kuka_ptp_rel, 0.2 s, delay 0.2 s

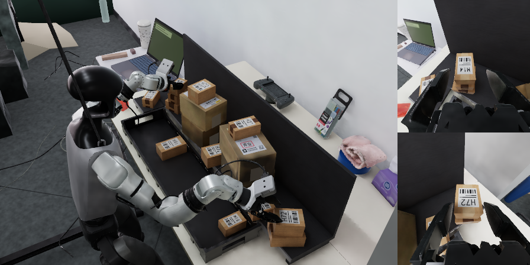R joints -46 -40 -27 5 38 70 -27, 382 -378 155, 75 -46 -48, -53 -85 0, 55. L joints -47 53 6 4 -76 58 55, 393 328 181, 78 42 -47, 47 -88 -1, 67. Camera -117 -874 994, 35 69 -64, 89 -46 -1

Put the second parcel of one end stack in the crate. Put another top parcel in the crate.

R: PTP_REL {A1 -0.37, A2 -0.46, A3 0.50, A4 1.29, A5 -0.34, A6 -0.85, A7 0.69}
R: GRIP(56.1)
L: PTP_REL {A1 -1.10, A2 0.07, A3 -0.53, A4 2.08, A5 0.91, A6 -0.53, A7 -1.07}
L: GRIP(68.4)
